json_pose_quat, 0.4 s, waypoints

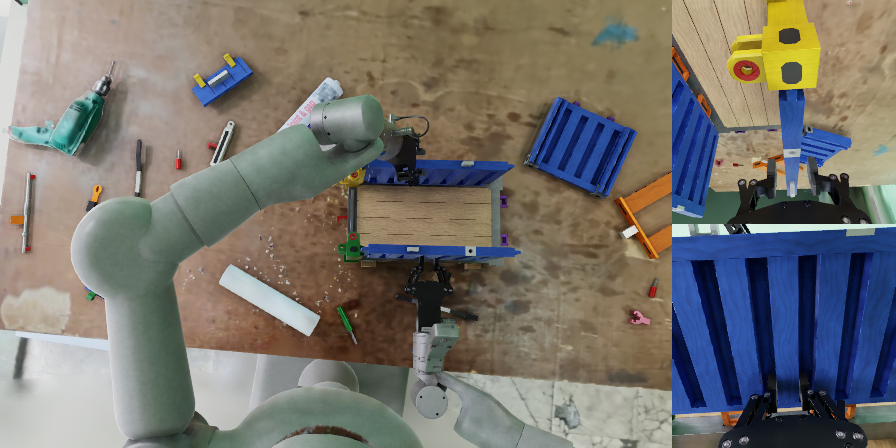R 342 -137 108, 99 14 0, 14 -99 0, 21. L 504 -73 226, 6 -49 -87, 99 14 -1, 31. Camera 265 32 1150, 12 2 -99, 16 -99 0
{"right": {"position": [0.342, -0.137, 0.108], "rotation": [0.049, -0.706, -0.047, -0.705], "gripper": 0.021}, "left": {"position": [0.504, -0.073, 0.226], "rotation": [0.190, 0.635, 0.729, -0.172], "gripper": 0.031}}

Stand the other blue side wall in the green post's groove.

{"right": {"position": [0.342, -0.137, 0.095], "rotation": [0.043, -0.703, -0.047, -0.708], "gripper": 0.000}, "left": {"rotation": [0.189, 0.635, 0.729, -0.170], "gripper": 0.032}}
